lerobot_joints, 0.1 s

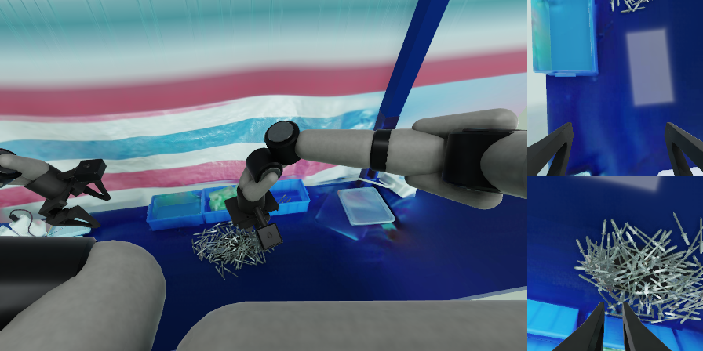R joints -54 9 -73 -80 -51 -48 -68, 408 87 91, 0 0 -100, -40 91 0, 14. L joints 19 112 6 -98 40 -22 -64, 416 426 150, 5 -46 -88, -99 -11 0, 73. Torso joints 658. Base. Camera 63 62 618, 70 0 -71, -1 -100 0
{"right_j1.pos": -54.2, "right_j2.pos": 9.2, "right_j3.pos": -72.9, "right_j4.pos": -80.2, "right_j5.pos": -50.7, "right_j6.pos": -47.8, "right_j7.pos": -68.1, "right_grip.pos": 16, "left_j1.pos": 19.2, "left_j2.pos": 112.0, "left_j3.pos": 6.2, "left_j4.pos": -98.3, "left_j5.pos": 40.0, "left_j6.pos": -21.6, "left_j7.pos": -64.1, "left_grip.pos": 81, "t1.pos": 658.2, "forward.pos": 0.0, "left.pos": 0.0, "turn_left.pos": 0.0}

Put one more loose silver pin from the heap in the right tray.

{"right_j1.pos": -54.4, "right_j2.pos": 7.4, "right_j3.pos": -74.2, "right_j4.pos": -81.1, "right_j5.pos": -53.4, "right_j6.pos": -52.8, "right_j7.pos": -66.4, "right_grip.pos": 17, "left_j1.pos": 19.2, "left_j2.pos": 112.0, "left_j3.pos": 6.2, "left_j4.pos": -98.3, "left_j5.pos": 40.0, "left_j6.pos": -21.6, "left_j7.pos": -64.1, "left_grip.pos": 82, "t1.pos": 658.2, "forward.pos": 0.0, "left.pos": 0.0, "turn_left.pos": 0.0}
